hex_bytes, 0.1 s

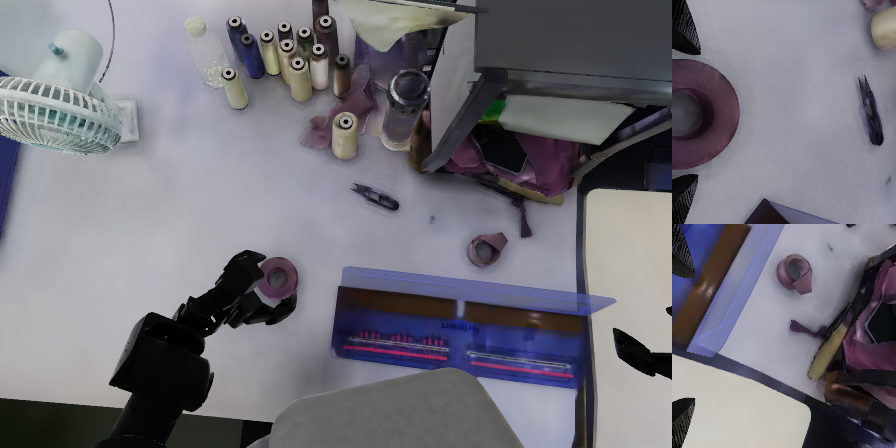R 486 788 47, -19 83 52, 94 0 33, 92. L -108 962 142, 52 74 43, 64 0 -77, 92. Camera 980, 0 97 25, 100 0 0

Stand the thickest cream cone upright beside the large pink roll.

8008008008008008000008078007FF800800800000
